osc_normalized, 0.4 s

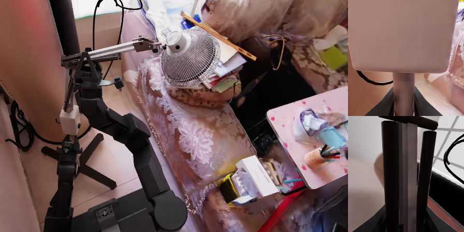R 497 -80 1009, 51 -13 85, 77 -38 -52, 39. L 493 29 530, 92 -38 9, -37 -93 -6, 22. Camera -13 2 1596, 35 -36 -86, -40 -89 21

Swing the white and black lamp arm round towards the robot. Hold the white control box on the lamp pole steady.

[-0.122, 0.034, 0.003, -0.013, 0.033, -0.439, 0.42, 0.000, 0.000, 0.000, 0.000, 0.000, 0.000, 0.75]
